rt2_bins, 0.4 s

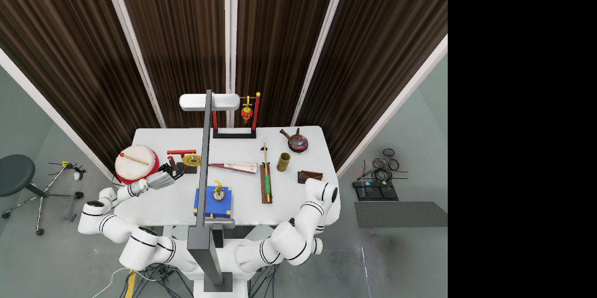R 201 -419 55, 45 -84 -31, 7 38 -92, 4, tips -7 98 107, -25 106 140, -23 74 84, -38 78 71, -54 82 61. L 378 210 306, 87 -39 -31, -27 -89 37, 90, tips -3 76 137, 9 151 150, 15 79 82, 32 81 74, 49 84 68. Camera -158 -37 1309, 53 2 -85, 1 -100 -2

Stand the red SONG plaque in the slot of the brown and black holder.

0 135 124 143 163 112 80 255 128 128 128 128 128 128 128 128 128 128 128 128 128 128 128 128 128 128 128 128 128 22 128 128 128 128 128 128 128 128 128 128 128 128 128 128 128
